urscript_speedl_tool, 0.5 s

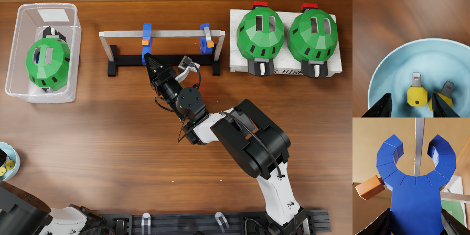R -74 741 410, -59 -11 80, -1 99 12, 42. L -521 835 131, -37 93 5, 57 18 80, 38. Camera 894, 0 95 31, 100 0 0

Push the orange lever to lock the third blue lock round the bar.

speedl(in_tool([0.013, -0.001, 0.017, 0.00, 0.01, 0.00]), a=5) # right
rq_move(255) # right
speedl(in_tool([0.000, 0.100, -0.124, -0.20, 0.26, 0.16]), a=5) # left
rq_move(149) # left
